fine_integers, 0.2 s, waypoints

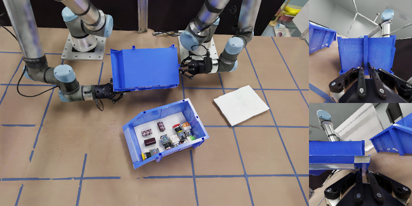R 377 -72 67, -14 99 -5, 85 10 -52, 14. L 268 183 112, 9 -100 -5, -85 -10 52, 15. Camera 870 12 807, -49 6 -87, 2 100 6
37744,-7170,6702,-13848,-9191,-6767,1388,26816,18305,11216,15031,-7660,8508,1507

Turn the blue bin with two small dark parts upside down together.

40204,-6795,5582,-12097,-12547,-10169,2,27461,18419,6168,13820,-11259,11907,0
